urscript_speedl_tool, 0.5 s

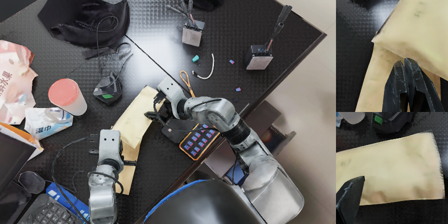R -39 657 276, -74 59 33, 56 24 80, 82. L -143 677 165, 3 68 73, 100 1 -5, 0. Camera 722, 0 93 36, 100 0 0

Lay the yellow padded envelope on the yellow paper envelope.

speedl(in_tool([-0.013, -0.048, 0.010, 0.08, -0.02, -0.06]), a=5) # right
rq_move(0) # right
speedl(in_tool([-0.035, -0.012, -0.039, 0.05, -0.06, -0.05]), a=5) # left
rq_move(255) # left
